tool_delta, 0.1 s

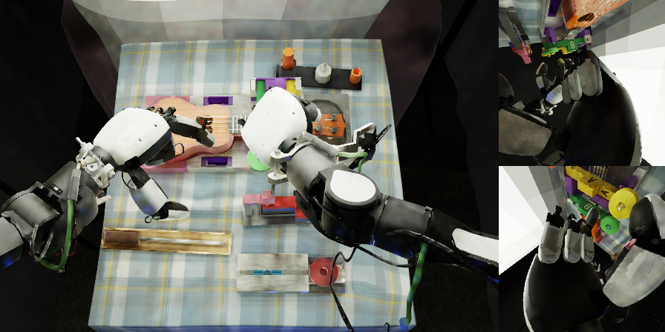R 52 748 304, 0 100 1, 57 1 -82, 51, tips 40 112 72, 44 40 85, 26 79 3, 39 82 -12, 57 74 -22. L -108 752 263, 81 54 -24, 31 -6 95, 94, tips 16 -132 82, 18 -15 91, 19 -76 14, 35 -76 4, 52 -75 -7. Camera 869, -3 94 34, 100 3 0

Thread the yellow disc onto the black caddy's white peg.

R500498506499499498506t500500500i500501500
